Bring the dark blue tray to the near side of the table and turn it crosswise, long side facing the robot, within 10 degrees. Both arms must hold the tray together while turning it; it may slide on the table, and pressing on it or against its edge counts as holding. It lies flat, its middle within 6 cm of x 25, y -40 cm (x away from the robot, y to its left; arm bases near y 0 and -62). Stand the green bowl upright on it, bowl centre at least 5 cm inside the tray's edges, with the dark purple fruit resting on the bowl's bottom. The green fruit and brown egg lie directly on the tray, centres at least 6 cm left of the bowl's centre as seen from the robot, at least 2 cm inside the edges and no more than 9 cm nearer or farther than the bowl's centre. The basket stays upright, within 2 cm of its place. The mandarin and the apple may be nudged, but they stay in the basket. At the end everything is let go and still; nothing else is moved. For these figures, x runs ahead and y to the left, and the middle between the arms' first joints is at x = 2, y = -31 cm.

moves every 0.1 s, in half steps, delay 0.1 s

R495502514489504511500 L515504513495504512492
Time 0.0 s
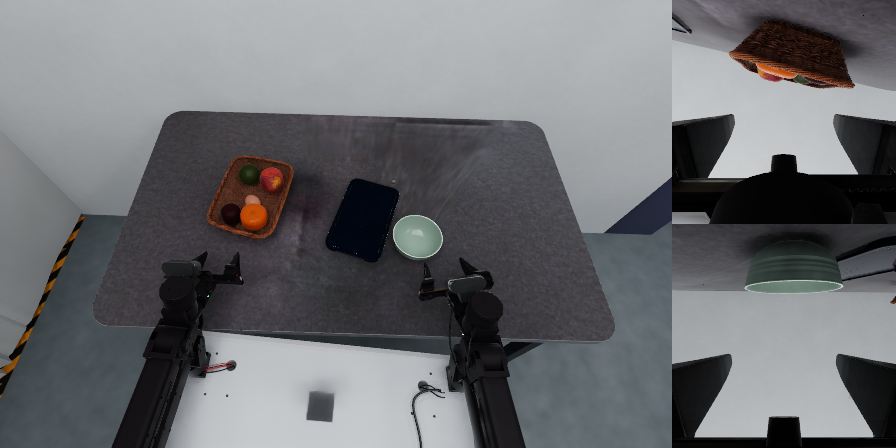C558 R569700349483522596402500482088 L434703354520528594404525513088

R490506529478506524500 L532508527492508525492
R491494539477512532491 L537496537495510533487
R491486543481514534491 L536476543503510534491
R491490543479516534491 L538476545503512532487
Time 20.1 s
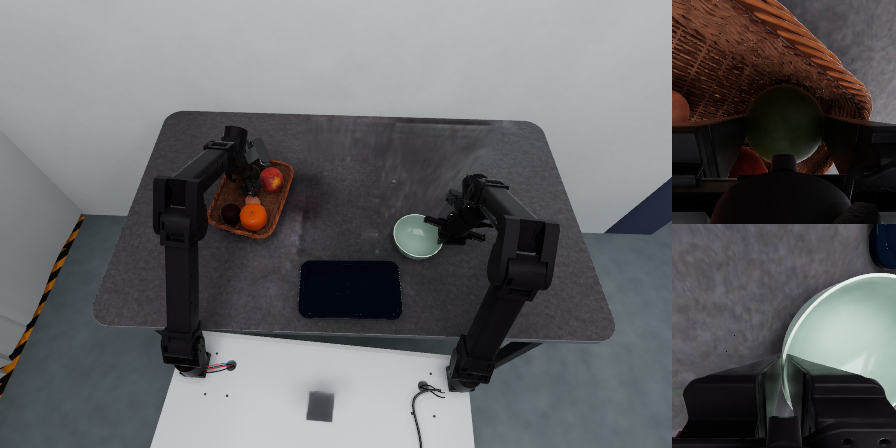C558 R575723374474596504405474519005 L437725433504589545455461581063

R496500496 L500498500500500500490
R496500498 L500500500
L500500500
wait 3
R498486498 L500476500
R498472498 L500454500
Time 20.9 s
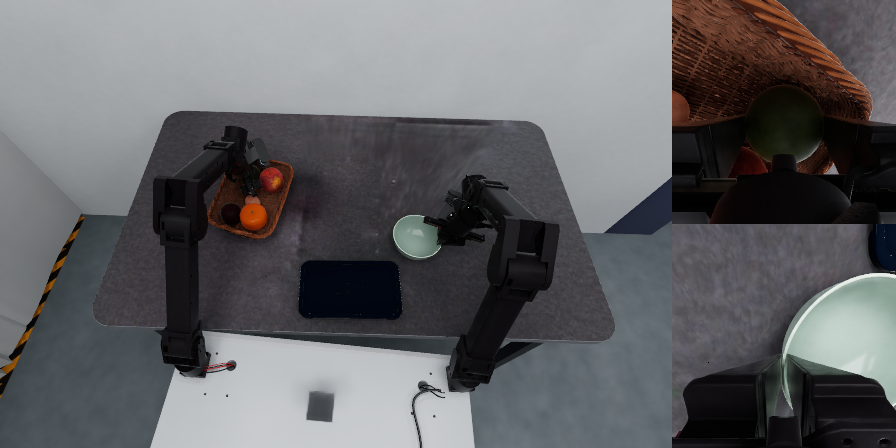C558 R575723373474596504405474519005 L437725433504589545455461581063

R489466487 L500432500
R478468476 L500418500
R469478466 L502418494
R469488462 L505422488
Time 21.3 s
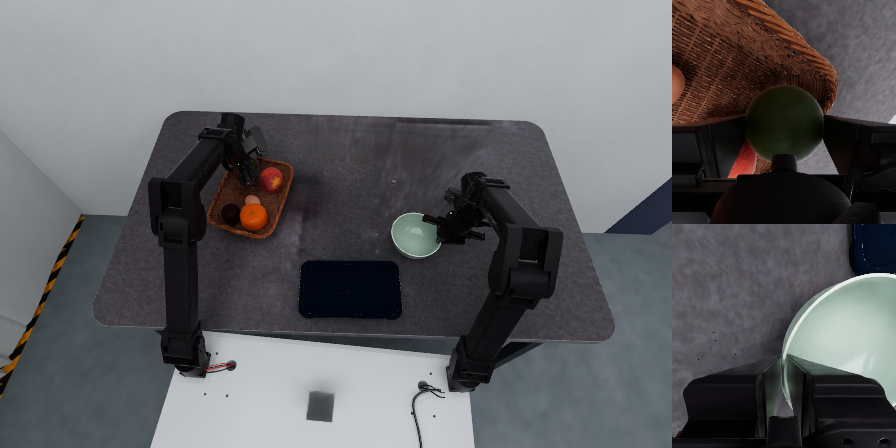C558 R572718371474596505405473518005 L437713434504589545455461581063

R469494462 L516432475
R469494464 L525438464
R469496466 L534458451
R469496466 L537476443
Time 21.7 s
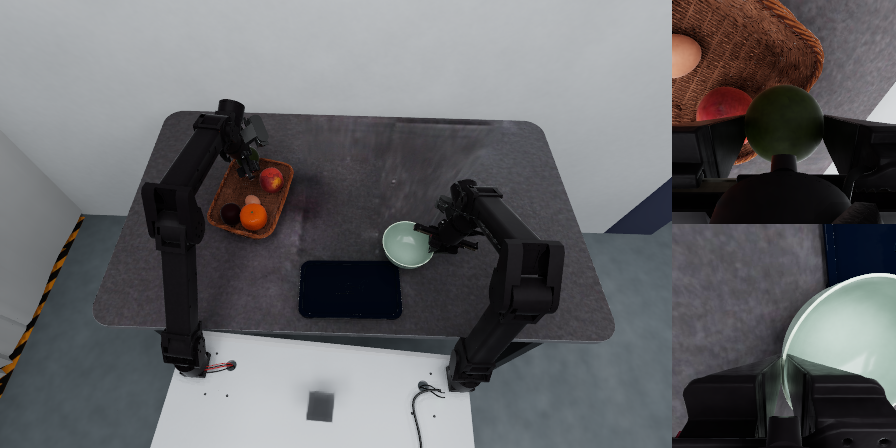C558 R565716362473596503405473519005 L441700429505589545457461581063

R471498466 L541496442
R471498468 L542504446
R471498468 L540508447504498500490
R471498468 L540506449
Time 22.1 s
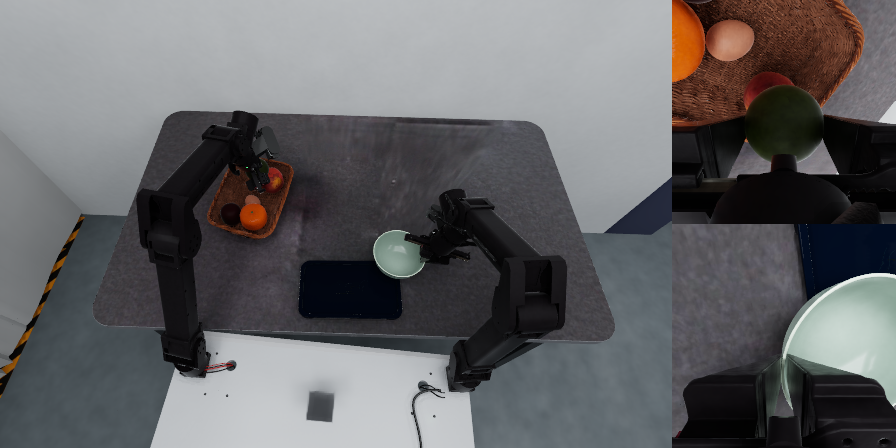C558 R559716355473596503405473518005 L449701416505590543457463582063

R471500468 L540506451
R471500468 L542508448
R471500468 L540508449
R471500468 L540508449504498502490
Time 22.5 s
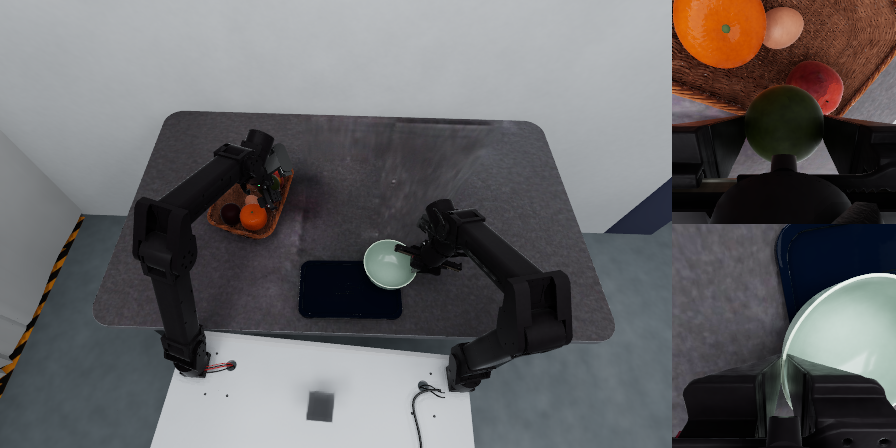C558 R553716348473596503405473518005 L458703405506590544458463583063

R471504470 L540508449
R471508470 L540508447
R476516476 L540508449506496500490
R480522482 L540508449506496500490
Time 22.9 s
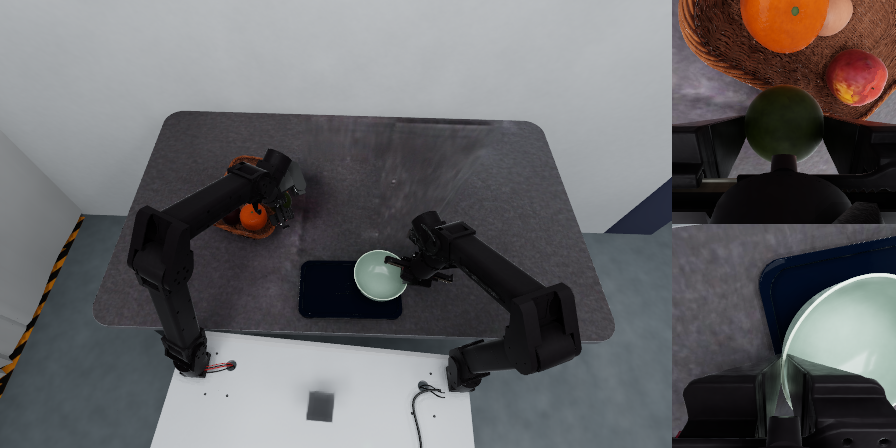C558 R546717340473596503405473518005 L467706394506590544460462583063

R492522495 L540508449504496500490
R498518504 L540508449504496500490
R503510510 L540508447504496498490
R503504508 L540508447506494498490
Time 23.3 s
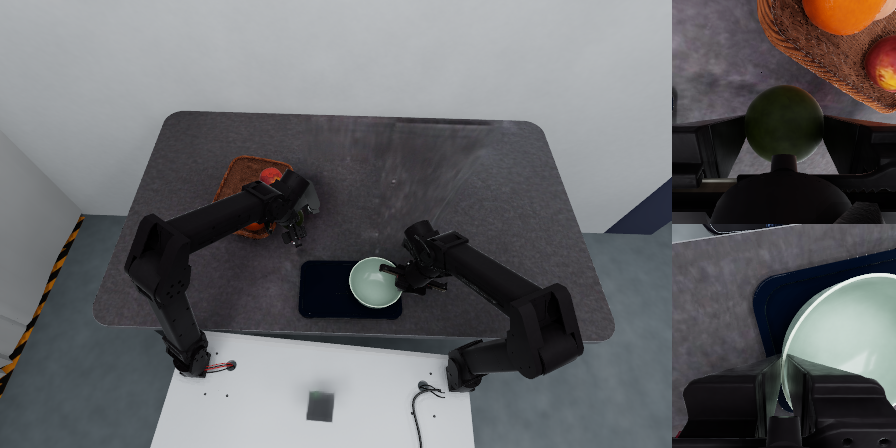C558 R544721338473596503405473519005 L475709382506590543461462584063

R503500508 L540508449506494500490
R504500506 L540508449506496500490
R504500506 L538508449504496500490
R504500506 L538508449504494500490
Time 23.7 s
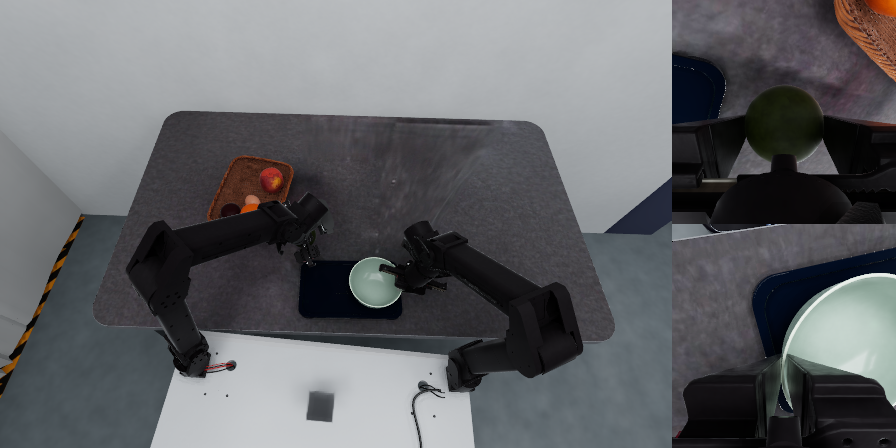C558 R544721338474596503405473519005 L484712371506590544461462584063

R502500504 L538510449504494500490
L536514445504494500490
L534516447
L532516453
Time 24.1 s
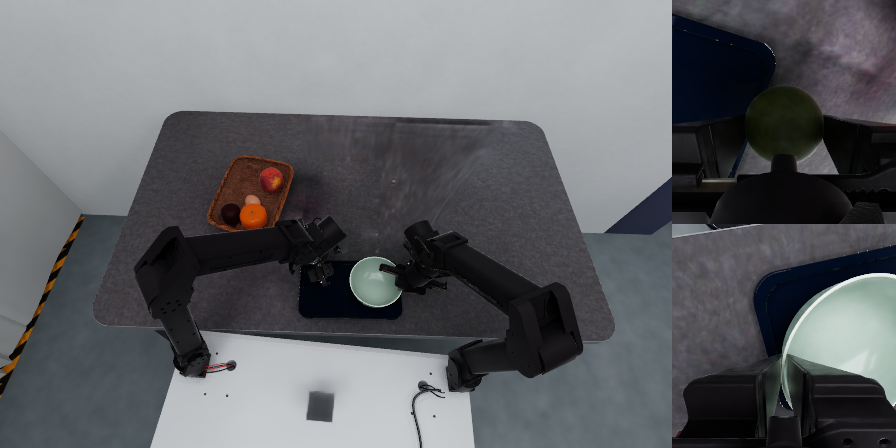C558 R545722338474597504405474519005 L493715359507589544461461584063

L518510472504496502490
L512512481
L511516485504496502490
L513518485
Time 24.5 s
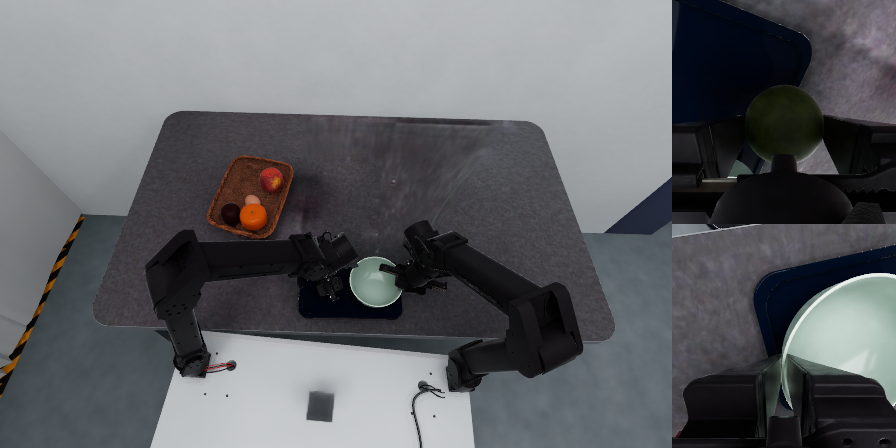C558 R545722339474597504405474519005 L498718353507589544462461584063

L511512491504496500490
L508508495506496500490
L504508502506496500490
L500508506506496500490
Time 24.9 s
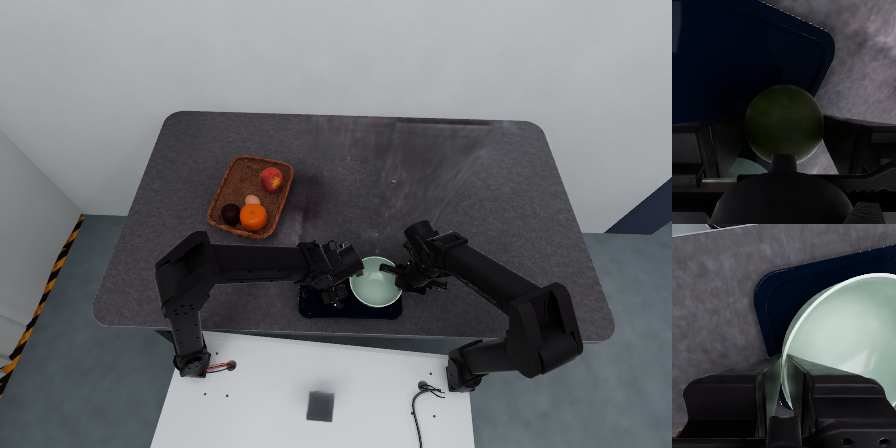C558 R545722339474597504405474519005 L501722350506590544462462584063

L497510508506496500490
L497512508506496500490
L499510508504496500490
R500500500500500500523 L499504508504496500515
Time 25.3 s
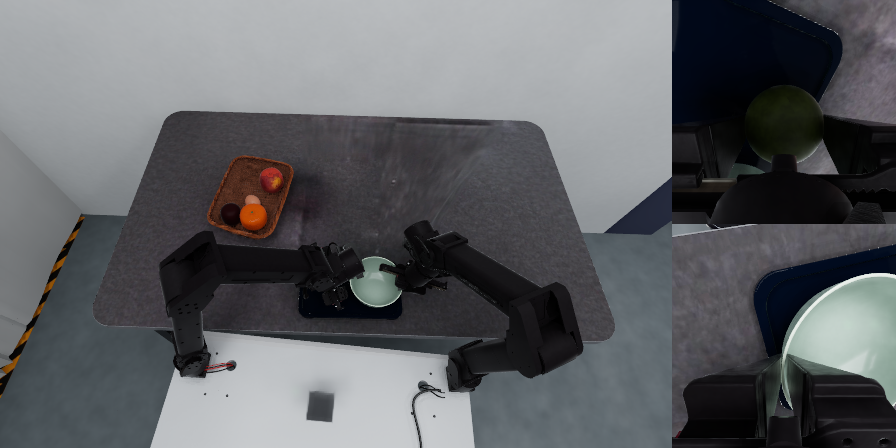C558 R545722339474597504405474519005 L501724350506589544461461584063

R500500500500500500523 L497498508504496500515
R500500500498500500515 L497496508504498500510
L497496506
L497496506
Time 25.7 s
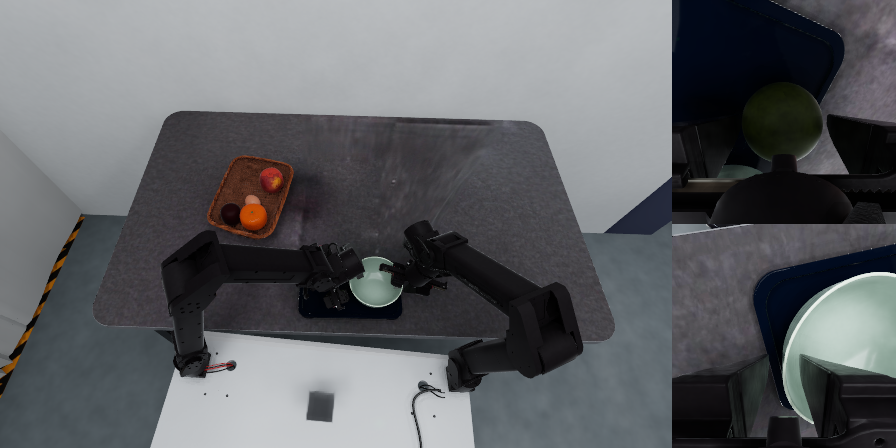C558 R545722339474597504405474519026 L501725350506589544461461584077

L497496506
L496496504
L498496502
L498498502
